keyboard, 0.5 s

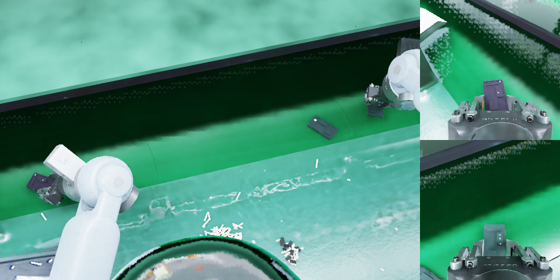R 413 993 709, 7 91 41, 99 1 -17, 38. L -372 997 488, -62 71 33, 46 -1 89, 40. Camera 1021, 0 85 52, 100 0 0

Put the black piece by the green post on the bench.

R> s1 x38 L> x40
